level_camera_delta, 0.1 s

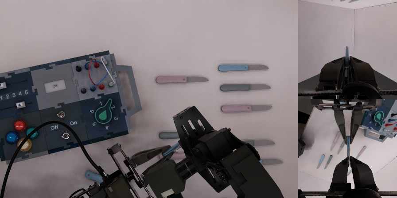R 150 603 -33, -5 100 8, -52 -9 85, 2. L 111 643 -56, 84 -1 54, -54 1 84, 8. Camera 844, 11 99 9, 99 -11 0

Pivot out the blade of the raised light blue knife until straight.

R503497501502500500498 L500505499499501501492
